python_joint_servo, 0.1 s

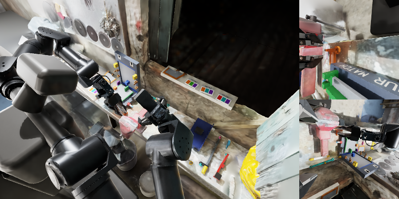R joints 21 -66 -30 -149 -34 36 53, 334 -180 244, 32 73 -60, 92 -11 37, 107. L joints -88 49 -113 -128 -110 -31 3, 318 5 51, 6 -65 -76, 100 8 1, 22. Camera 12 -461 824, 48 41 -77, 65 -76 0
right.servo_j([0.367, -1.147, -0.522, -2.608, -0.591, 0.633, 0.928])
right.gripper.move(0.107)
left.servo_j([-1.542, 0.848, -1.965, -2.230, -1.921, -0.549, 0.049])
left.gripper.move(0.022)

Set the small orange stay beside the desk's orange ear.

left.servo_j([-1.524, 0.823, -1.967, -2.212, -1.921, -0.543, 0.037])
left.gripper.move(0.023)
